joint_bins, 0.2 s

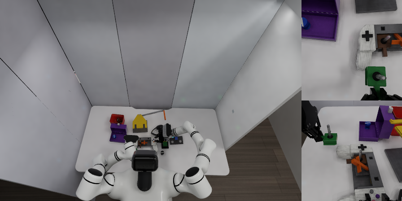R joints 44 94 -124 -43 -69 -62 85, 374 -86 83, 4 66 -75, 100 -5 1, 25. L joints -33 -123 124 111 162 115 -241, 245 84 102, 19 0 -98, -3 -100 0, 10. Camera -121 -16 1337, 57 -2 -82, -1 -100 1

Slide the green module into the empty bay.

128 128 128 128 128 128 128 102 93 113 143 107 115 127 79 0
